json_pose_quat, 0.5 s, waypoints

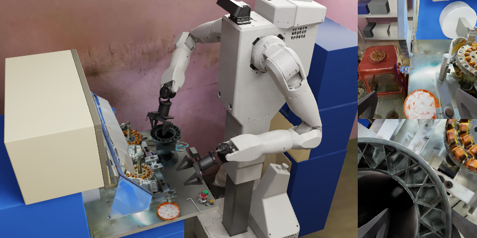R 424 -162 164, 35 24 -91, 54 -84 -1, 65. L 447 251 213, 93 0 -37, 0 -100 0, 90. Camera 895 1433 1374, -28 -78 -56, -94 34 0
{"right": {"position": [0.424, -0.162, 0.164], "rotation": [0.067, -0.938, -0.272, -0.204], "gripper": 0.065}, "left": {"position": [0.447, 0.251, 0.213], "rotation": [0.001, 0.827, -0.002, 0.563], "gripper": 0.090}}

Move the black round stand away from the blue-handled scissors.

{"right": {"position": [0.439, -0.167, 0.168], "rotation": [0.061, -0.937, -0.267, -0.217], "gripper": 0.024}, "left": {"position": [0.448, 0.252, 0.215], "gripper": 0.089}}
